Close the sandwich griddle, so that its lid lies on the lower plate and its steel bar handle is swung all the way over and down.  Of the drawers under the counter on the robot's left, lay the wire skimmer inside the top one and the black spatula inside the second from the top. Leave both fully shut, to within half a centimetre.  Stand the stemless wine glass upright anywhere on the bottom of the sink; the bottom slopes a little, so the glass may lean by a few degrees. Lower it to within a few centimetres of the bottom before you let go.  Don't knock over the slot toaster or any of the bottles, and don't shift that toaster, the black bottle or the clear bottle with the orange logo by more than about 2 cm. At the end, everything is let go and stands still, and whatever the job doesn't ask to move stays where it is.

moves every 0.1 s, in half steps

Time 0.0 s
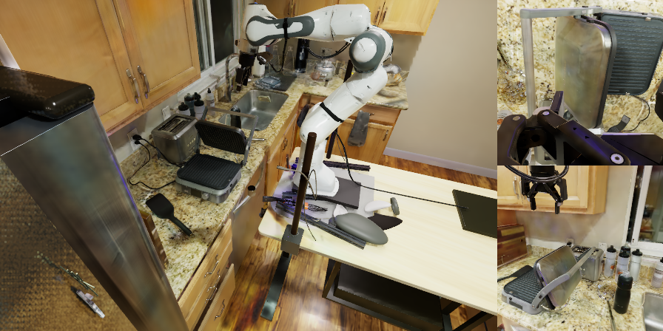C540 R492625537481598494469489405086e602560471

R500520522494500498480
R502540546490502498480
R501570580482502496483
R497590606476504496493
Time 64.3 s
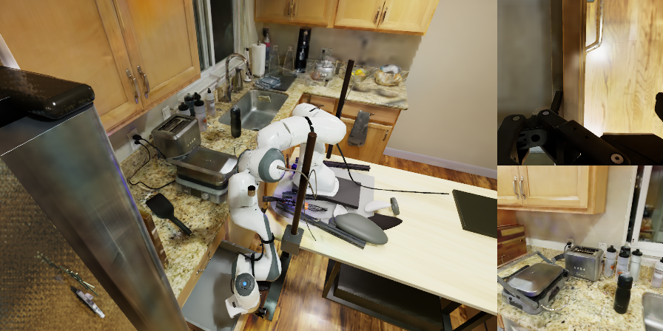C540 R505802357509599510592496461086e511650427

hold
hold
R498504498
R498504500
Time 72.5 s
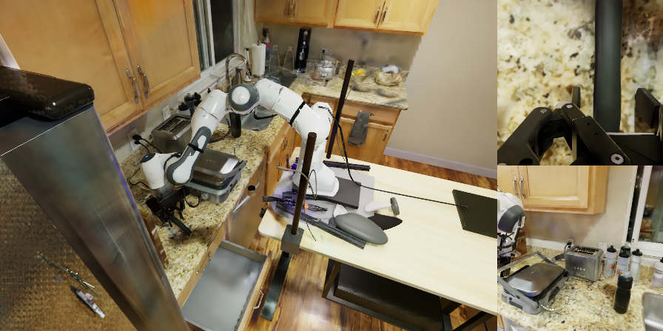C540 R416743433519597482433500426055e494618494

hold
hold
R502498502500498500460
R502498502500498500460
R502498502500498500460
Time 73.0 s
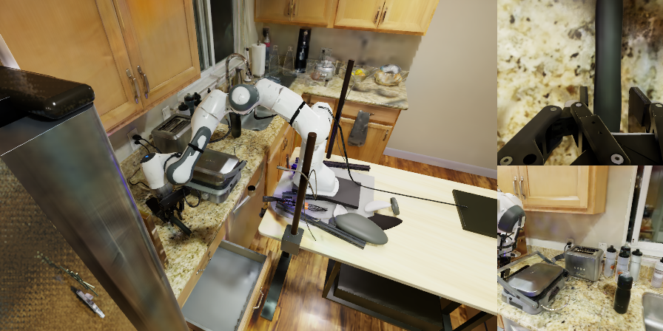C540 R416743433519597482433500426037e494618494

R502496502500498500460
R502496502500498500468
R502496502500498500473
R506466500500498500473
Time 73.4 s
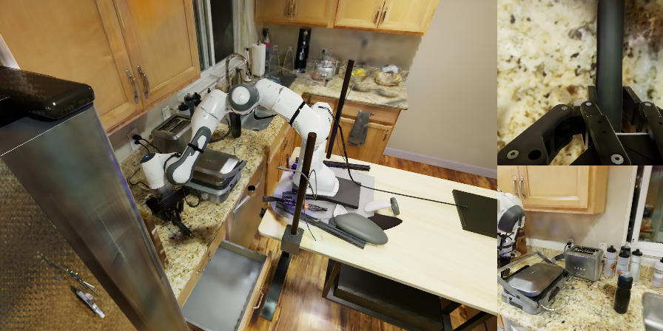C540 R417743433519597482433500426027e494617494

R510436498500500500473
R536400486500486500490
R564376479500474500490
R602396469500452500490
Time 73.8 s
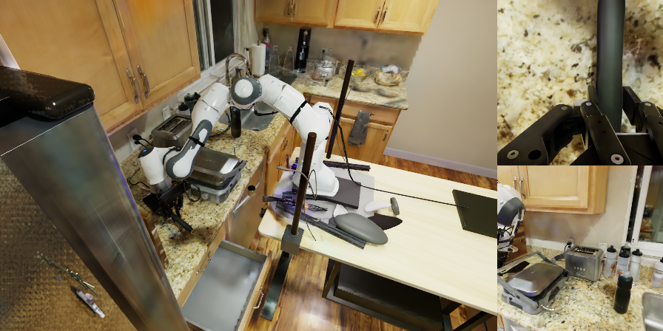C540 R420731430520597484439499420027e496611495

R628428463502438500490
R644462463502426500490
R646484461502422500490
R644490461500420500490
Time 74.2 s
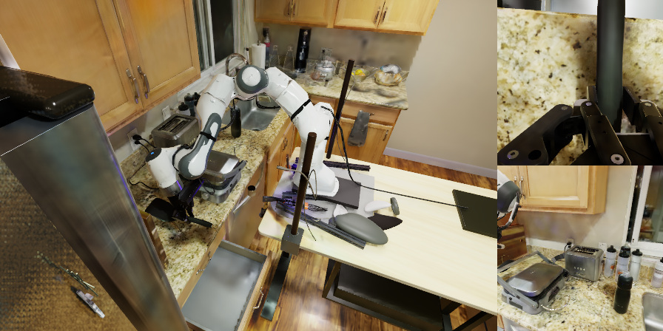C540 R440725422526596493472500404027e500600495

R638488463500420502490
R634484463500420502490
R632480465500418504490
R628480463500418504490
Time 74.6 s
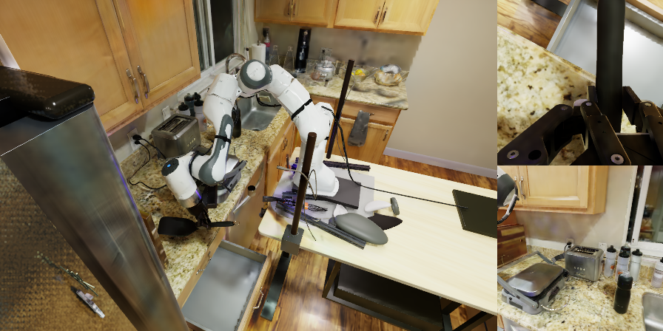C540 R461724414527596503513500401027e502595492

R626480463500418504490
R622484459500418504490
R616490457500418504490
R596510449500418504490
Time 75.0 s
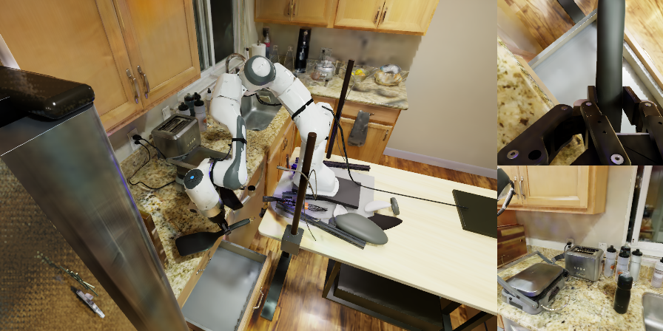C540 R480724408524596513552499415027e504592488

R579528443500418504490
R533570434498422504490
R495610424498428502490
R471652430496446500490
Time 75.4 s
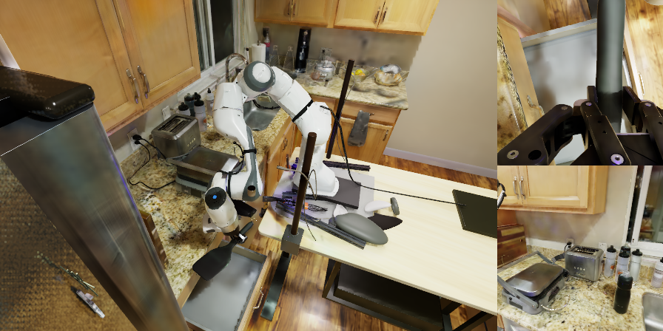C540 R488732401514596523581502442027e501596478

R461680434496460496490
R468700448494478496490
R478708458492490494490
R486710466492496496490
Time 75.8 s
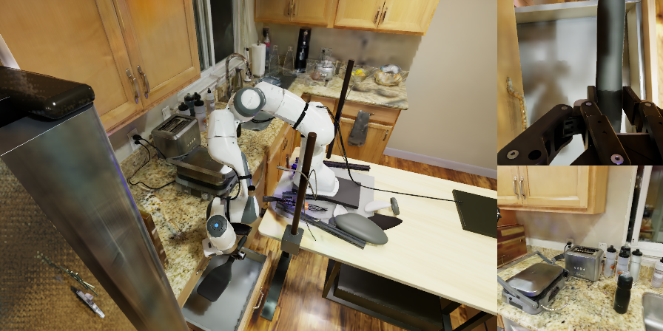C540 R484757398511596526588503453027e495614467

R490708468492498496490
R490704466492500498490
R490704464492500498490
R490694464492500500490
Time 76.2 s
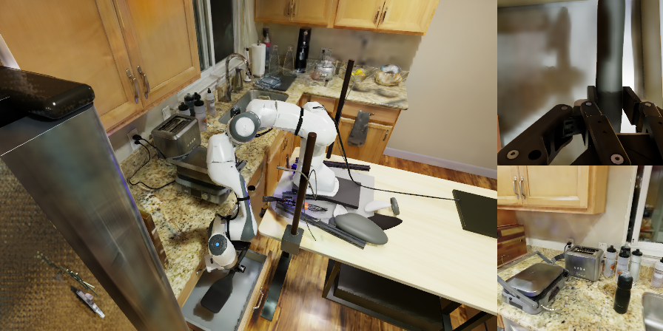C540 R484784398513596526589501454027e493635461

R490686466492500500490
R492664468494500502490
R490644468494500502490e545620440
R490616470494500502490e543594442
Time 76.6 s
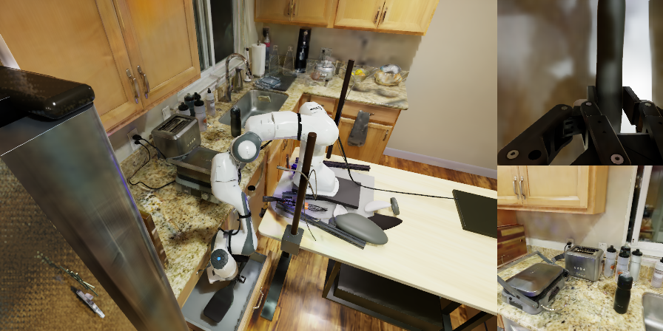C540 R484805397513596526589500454027e496653455

R490592470494502502490
R490570472494502502490
R492556474492502502490
R494552478492502500490e528540464
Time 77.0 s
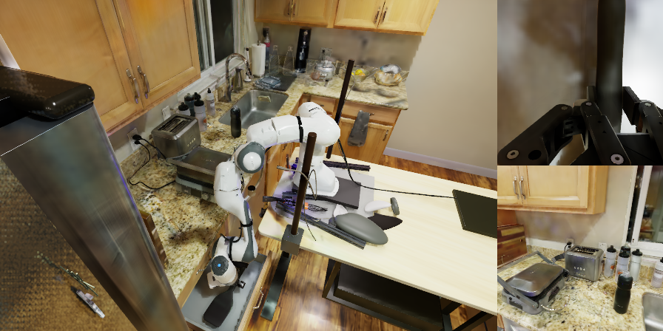C540 R483814396512596526589501454027e500660450

R498552480494502500490e530536462
R498542482
R500532478
R502524478494500502490
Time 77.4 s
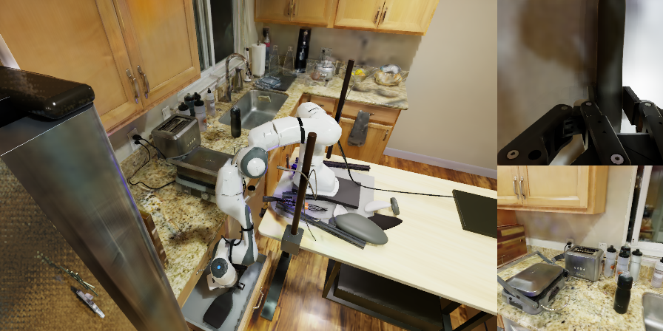C540 R483817396513596526589501454027e502662447

R502522482494500500490
R500520486494502500490
R502518490
R502514492
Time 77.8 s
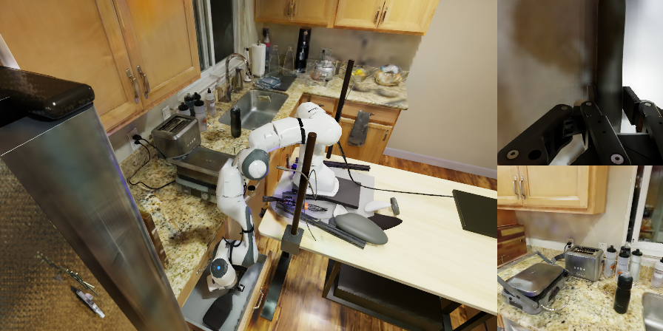C540 R483818394513596524588500453027e503663447

R502508494
R502502496
hold
hold
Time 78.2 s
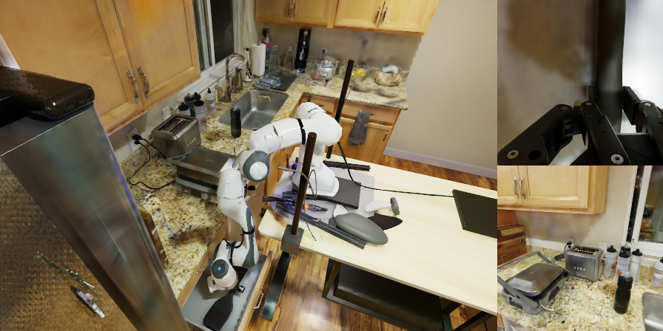C540 R483820393512596523588500453027e504665446

hold
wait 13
R500496502500500500540
R500496502500500500540
R500498502500500500540
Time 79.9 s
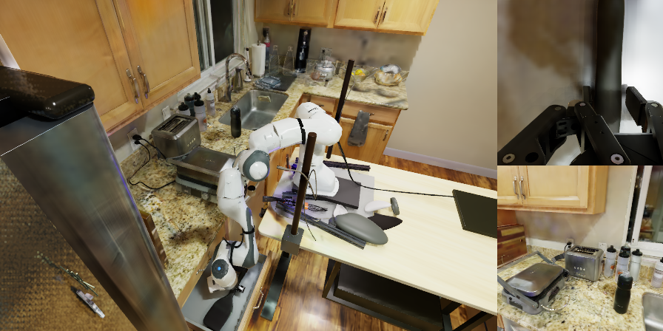C540 R483819393512597523588500453041e503664446

R500498504500500500540
R504470502498500500540e488454490
R506440502496498500531e478422494
R506392498492496502522
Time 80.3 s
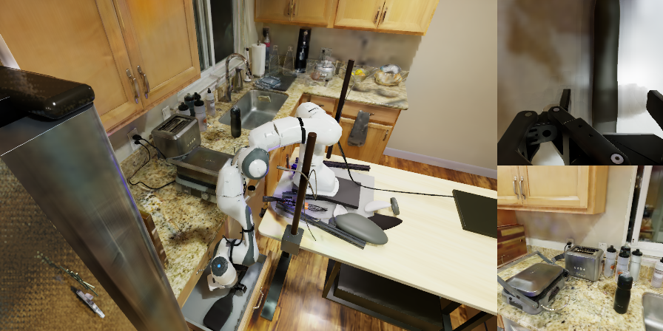C540 R484816393513597521588498453078e502659446

R508352496490494504513
R526330480488494504500
R544324472488494504500
R579362437488494502500
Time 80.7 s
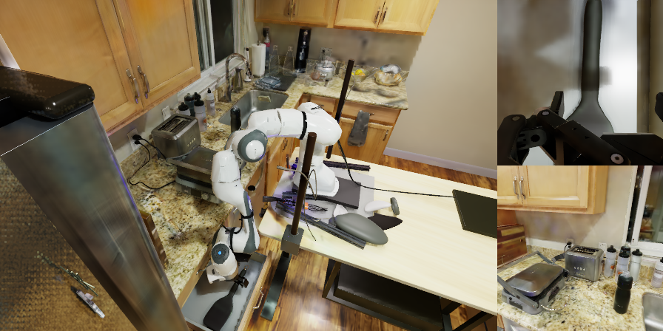C540 R485795389511598516589497455086e498640446

R607404403486494502500
R623442375486494504500
R627468359486494504500
R621480351486494506500
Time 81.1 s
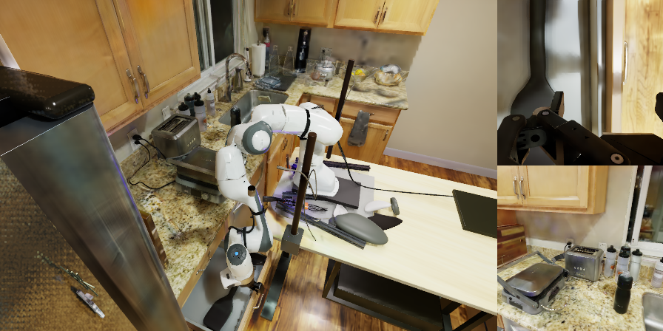C540 R503784373512599510590493458086e501630441

R613480345484494506500
R593516357484494508500
R573554369486496508500
R539602406488498506500
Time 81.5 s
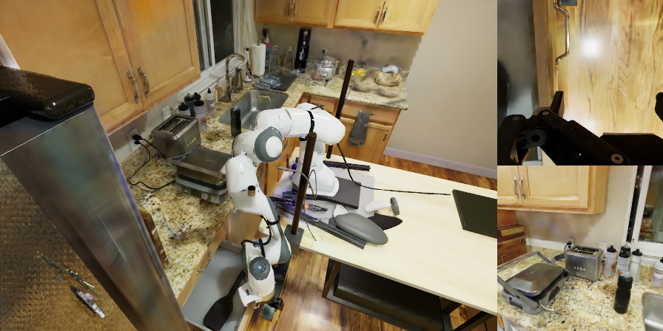C540 R519783356510599505592493461086e508633430

R515642436490500504500
R482638468492502502500
R458620484492502502500
R446582488492500504500
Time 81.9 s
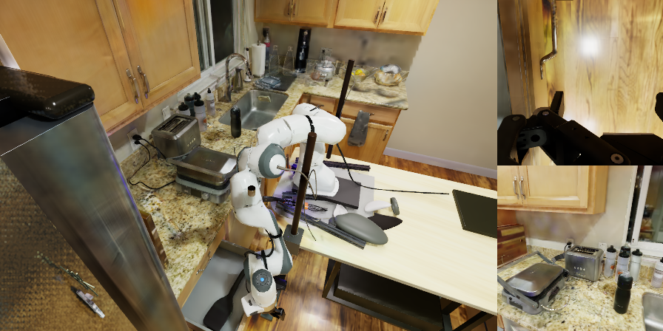C540 R520799355510599505591493460086e511646427

R440548487492498504500
R442526487494496504500
R446516490494496506500e504518500
R430516497496496510500e506514498
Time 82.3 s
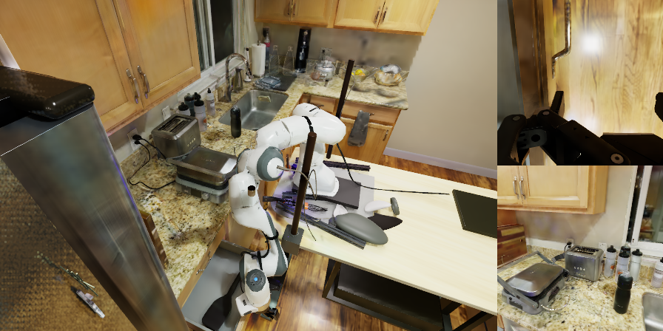C540 R514802355510599503591493460086e510649428

R416518505498498514500
R384520521502496524500
R358522535508496534500
R328524548512494546500
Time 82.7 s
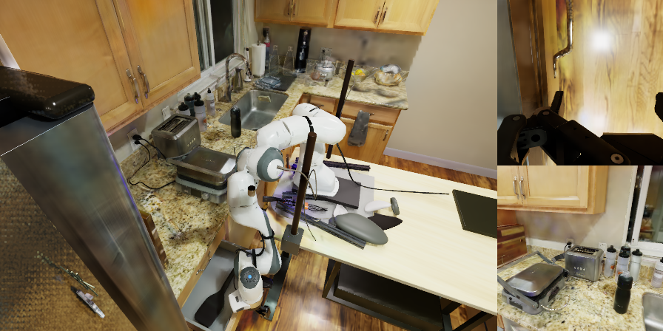C540 R503804360503600505592500460086e510649428

R305524556514494554500
R297524558513496558500
R295522558513496558500
R312518550514496554500
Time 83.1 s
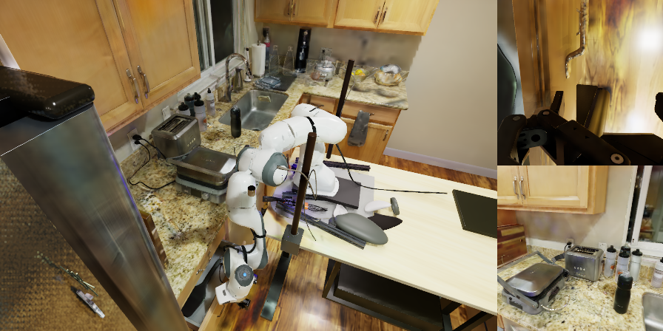C540 R477806371479597513589524462085e512650426

R330520540512496550500e532558484
R360522527508496542500
R384522517506496534500
R416524505504496524500
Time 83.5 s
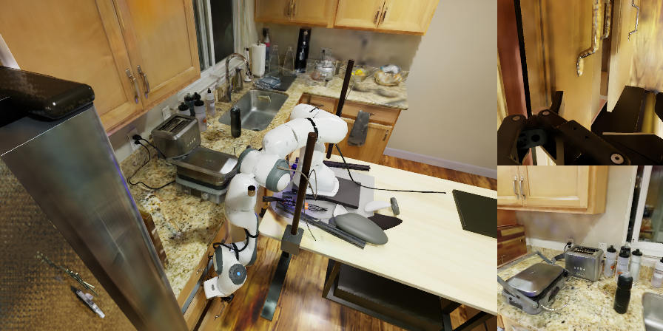C540 R457806379463591518584541464086e514653425

R436524499502496518500
R448522496502496516500
R452522496502496514500
R454520498502494512500
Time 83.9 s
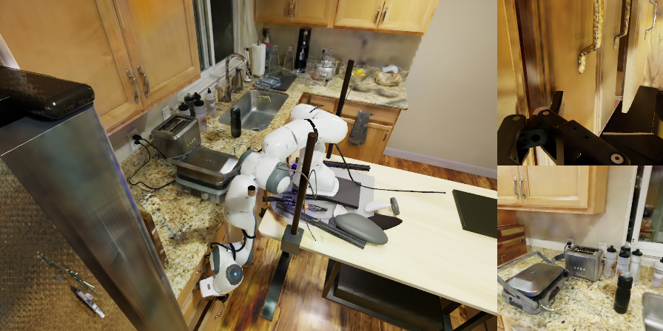C540 R451807381459589518582545464086e514656426

R452520500502494512500
R460518498502494510500
R468518496502494510500
R468516496502494508500
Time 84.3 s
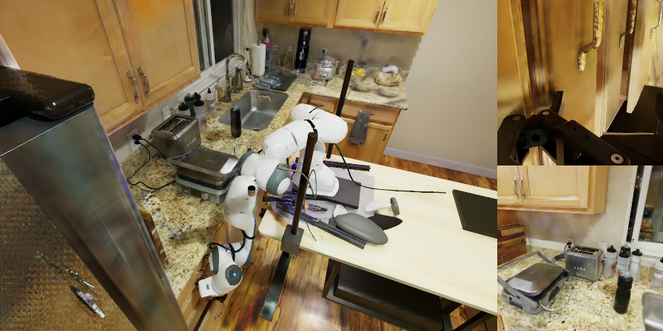C540 R450808381458589519581546464086e514658426

R470514498502494508500
R470514498502494508500
R470514498502494508500
R470514498502494508500
R470514498502494508500
R492498492500496500500
R516482486500496494500
R542466480498498486500
R568450475496498476500
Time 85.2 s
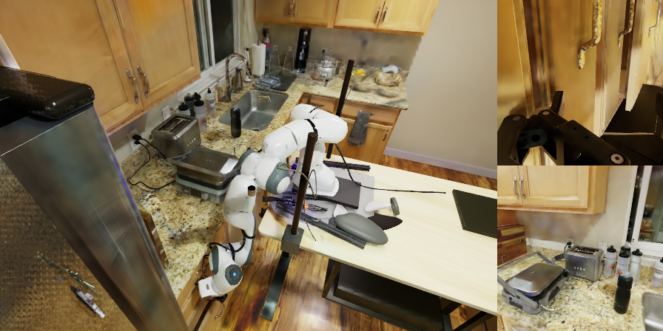C540 R451806379460590518582544463086e514655426

R580446475496498472500
R582448481496498472500
R564466489498498480500
R546482496500498486500
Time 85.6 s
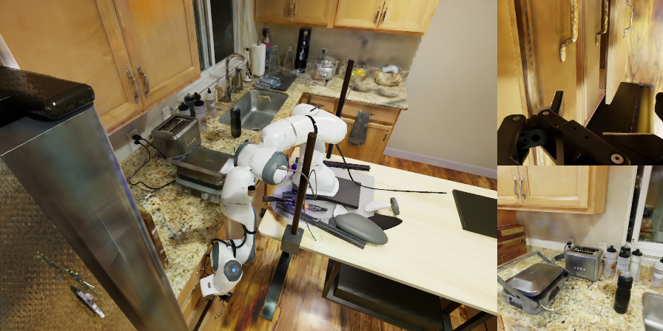C540 R459798377468593517585536462086e511646426

R532496498500496490500
R524504498500496492500
R520506494498496494500
R518506492498498494500
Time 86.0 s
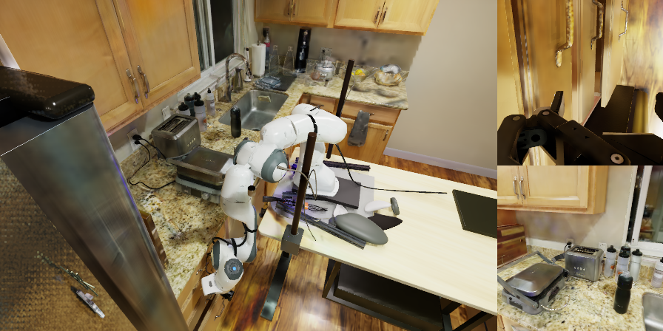C540 R461798377470594517586534463086e510644427

R512504490
R506502492
R502502496
hold
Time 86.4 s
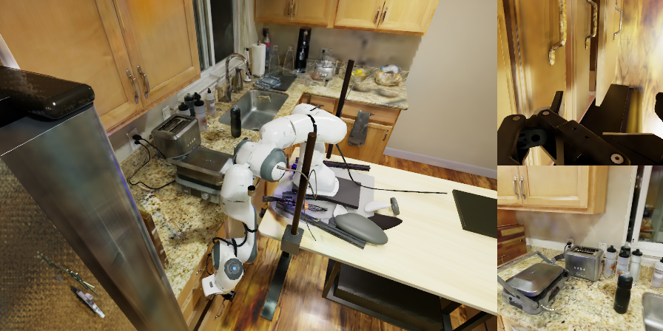C540 R462798376472595516587532463086e510644427

hold
hold
hold
hold
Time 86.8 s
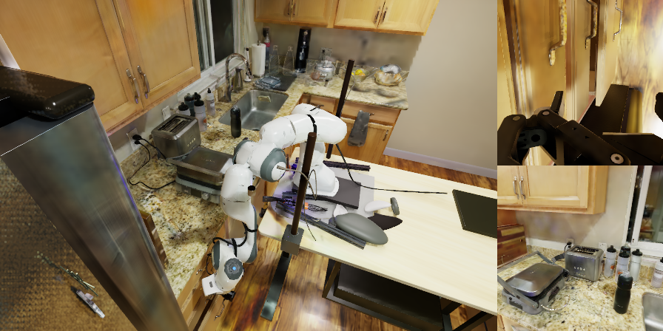C540 R462798376472595516587532463086e510644427

hold
hold
hold
hold
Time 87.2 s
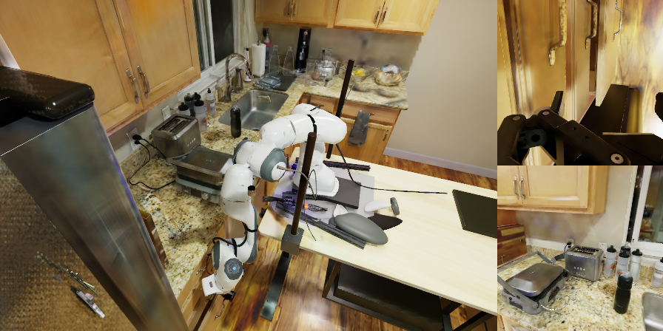C540 R462798376472595516587532463086e510644427

hold
hold
hold
hold
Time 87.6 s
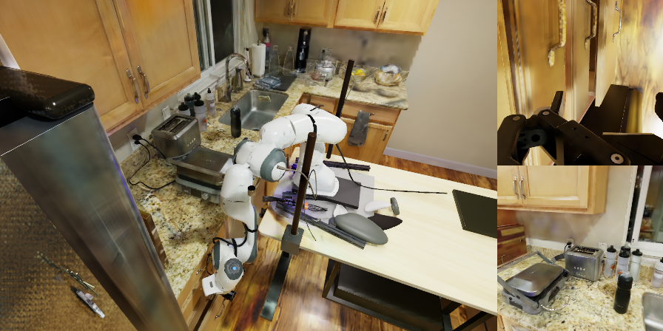C540 R463798377472595516587532463086e510644427

hold
hold
R498502498
R498502498
R498500498
R496500498
R496500498
R496500498
done
